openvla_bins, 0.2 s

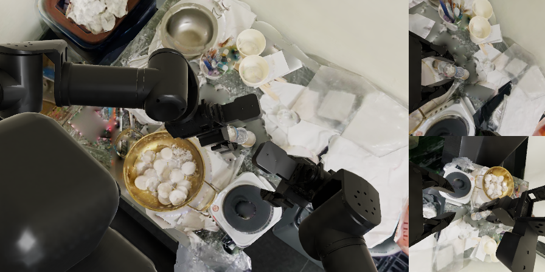R 146 94 1225, -31 3 95, 49 -85 19, 56. L 56 -6 1333, 35 13 93, 21 95 -21, 51. Camera 1351, 0 -21 -98

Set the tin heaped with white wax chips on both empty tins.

128 128 128 128 128 128 153 127 124 112 128 128 127 154
